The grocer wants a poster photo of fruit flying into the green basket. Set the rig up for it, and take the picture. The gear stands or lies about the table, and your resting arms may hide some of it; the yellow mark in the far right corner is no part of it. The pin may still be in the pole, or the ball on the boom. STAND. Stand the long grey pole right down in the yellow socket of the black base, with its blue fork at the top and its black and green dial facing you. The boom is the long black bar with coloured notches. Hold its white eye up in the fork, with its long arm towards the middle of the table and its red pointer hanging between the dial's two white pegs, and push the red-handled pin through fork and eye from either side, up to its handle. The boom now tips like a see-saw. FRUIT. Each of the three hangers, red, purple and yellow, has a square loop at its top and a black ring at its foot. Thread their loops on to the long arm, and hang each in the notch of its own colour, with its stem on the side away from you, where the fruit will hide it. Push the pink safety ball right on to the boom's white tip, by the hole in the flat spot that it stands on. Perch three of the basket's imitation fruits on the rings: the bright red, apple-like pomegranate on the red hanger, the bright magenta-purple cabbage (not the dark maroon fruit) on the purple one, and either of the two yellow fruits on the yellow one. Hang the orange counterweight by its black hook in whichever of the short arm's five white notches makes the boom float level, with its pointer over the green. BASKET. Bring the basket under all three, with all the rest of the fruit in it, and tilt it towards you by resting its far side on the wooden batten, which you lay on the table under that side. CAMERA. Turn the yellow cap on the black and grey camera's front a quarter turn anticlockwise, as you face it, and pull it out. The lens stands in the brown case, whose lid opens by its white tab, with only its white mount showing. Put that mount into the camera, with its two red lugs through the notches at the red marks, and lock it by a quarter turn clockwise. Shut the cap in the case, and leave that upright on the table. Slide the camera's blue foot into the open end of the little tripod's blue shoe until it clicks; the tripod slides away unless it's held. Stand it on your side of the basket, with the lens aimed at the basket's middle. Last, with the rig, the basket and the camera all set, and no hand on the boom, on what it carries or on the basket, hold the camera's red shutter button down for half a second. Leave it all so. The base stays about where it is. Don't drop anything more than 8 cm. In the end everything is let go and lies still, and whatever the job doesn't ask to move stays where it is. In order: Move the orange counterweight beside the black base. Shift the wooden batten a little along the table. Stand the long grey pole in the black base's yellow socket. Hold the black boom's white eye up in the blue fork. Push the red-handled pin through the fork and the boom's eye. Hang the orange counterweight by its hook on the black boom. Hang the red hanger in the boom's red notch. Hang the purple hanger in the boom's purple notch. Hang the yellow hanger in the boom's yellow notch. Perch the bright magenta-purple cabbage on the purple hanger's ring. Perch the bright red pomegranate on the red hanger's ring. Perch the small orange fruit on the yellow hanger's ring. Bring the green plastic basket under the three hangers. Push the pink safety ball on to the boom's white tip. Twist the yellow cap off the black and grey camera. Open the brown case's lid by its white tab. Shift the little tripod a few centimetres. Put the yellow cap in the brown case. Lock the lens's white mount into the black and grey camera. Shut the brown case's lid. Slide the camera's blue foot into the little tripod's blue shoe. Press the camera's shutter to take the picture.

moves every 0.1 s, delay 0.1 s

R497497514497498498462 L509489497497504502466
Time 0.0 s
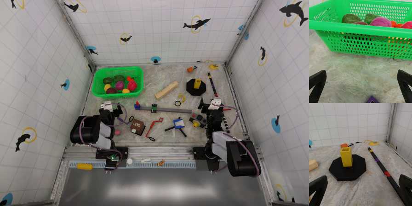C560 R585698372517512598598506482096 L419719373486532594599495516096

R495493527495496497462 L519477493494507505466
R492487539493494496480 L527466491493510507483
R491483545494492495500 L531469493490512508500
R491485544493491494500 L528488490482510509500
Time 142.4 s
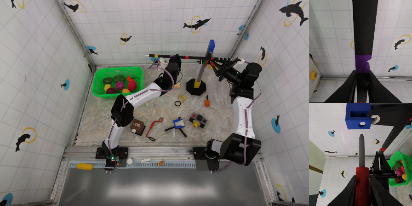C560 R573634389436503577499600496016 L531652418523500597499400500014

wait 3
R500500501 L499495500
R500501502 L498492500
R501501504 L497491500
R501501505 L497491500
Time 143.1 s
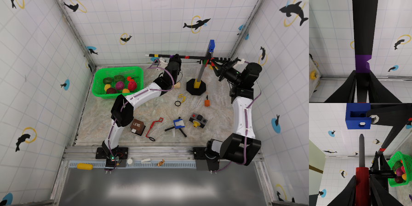C560 R573634389436503577499600496016 L531651418523500597499400500014

R501500506 L497492500
R501499507 L496491500
R501497506 L496491500
R501495506 L496491500
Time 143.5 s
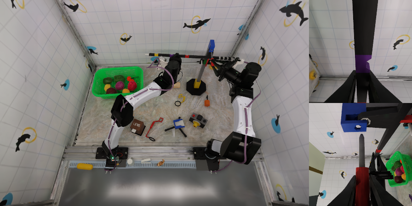C560 R573636390436504577499600494016 L531650418523500597499400500014

R500493505 L496490501
R500492504 L496489501
R500491503 L495490501
R500490503503500499490 L496494501
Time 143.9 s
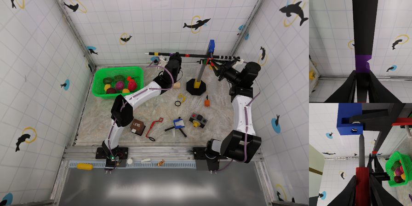C560 R573637391436504577498600493016 L531648418523500597499400500014

R500490502503500499490 L496497501
R499491502503500499490 L496496501
R499493501 L496496501
R499496501 L496496501
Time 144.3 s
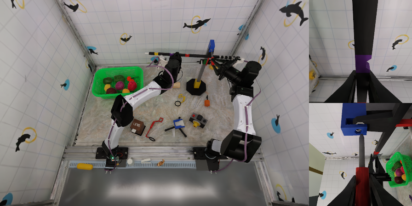C560 R573635392436504577499600494016 L531648418523500597499400500014

R500497501 L496496501
R500498501 L496496501
L496496500
L498496499
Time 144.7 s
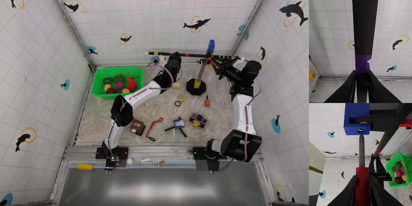C560 R573634392436503577499600495016 L530648418523500597499400501014

L498496498
L498496498
L498496498
L499496498
L499497498
L499497498
L498497498
L499497498
L499497498
L499498499
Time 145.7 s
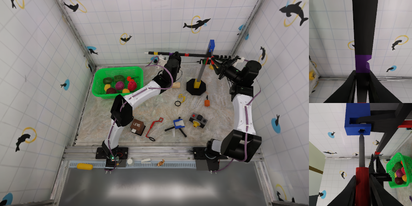C560 R573634392436503577499600495016 L530647418523500597499400500014

hold
hold
L500503500
L500503500
L500502500
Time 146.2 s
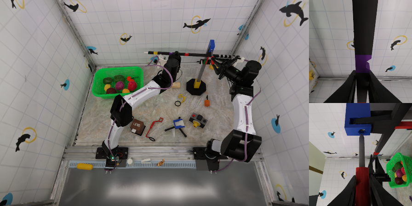C560 R573634392436503577499600495016 L530647418523500597499400500014

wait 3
R500501501 L500499500500500501490
R501501502
R501501503
R501500503 L500499500500500502490
R501499502
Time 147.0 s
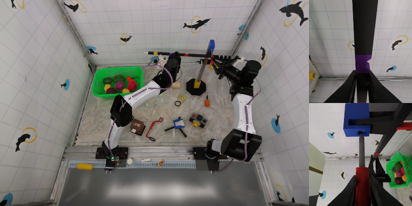C560 R573635392436503577499600495016 L530647418523501597500400501014

R500499502
R500499502 L500497500
R500499502 L500497500502500502490
L500497500
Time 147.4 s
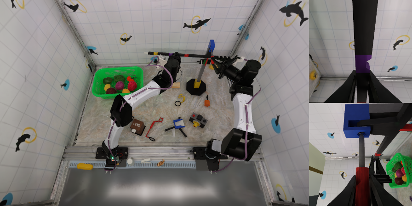C560 R573635393436503577499600495016 L530648418523501597501400501014

L500496500
L500497500
L500497500
L500497500
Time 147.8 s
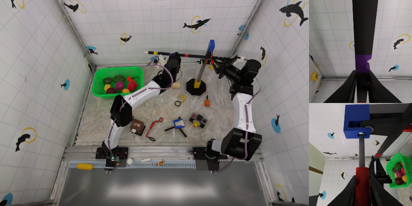C560 R573634393436503577499600495016 L530648418523501597503400501014

L500497500
L500497500
L500498500
hold
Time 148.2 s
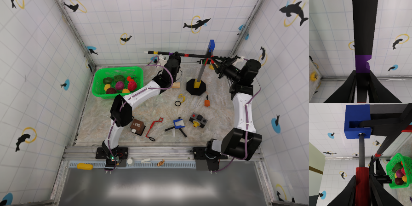C560 R573634393436503577499600495016 L530647418523500597502400500014

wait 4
L500500500
L500499500
hold
L500498500
L500497500
L500497500500500499490
L500497500
L500497500
L500497500
L500497500
L500497500
L500497500
L500497500
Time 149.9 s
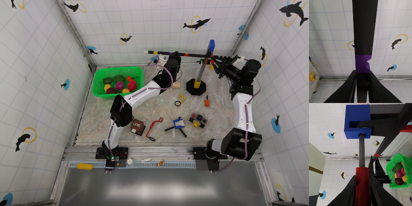C560 R573634393436503577499600495016 L530647418523500597502400499014

hold
hold
L500502500
L500502500
